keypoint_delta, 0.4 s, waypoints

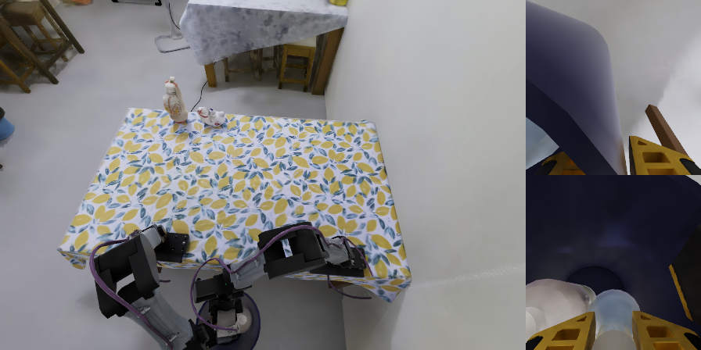R -107 893 -27, -13 77 -62, -97 -24 -10, 20. L -175 896 -67, -10 99 -3, -92 -10 -38, 11. Camera 842, 2 86 51, 100 -2 0

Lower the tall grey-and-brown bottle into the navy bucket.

R512518503489507514526520519 L500499501511502504491500496
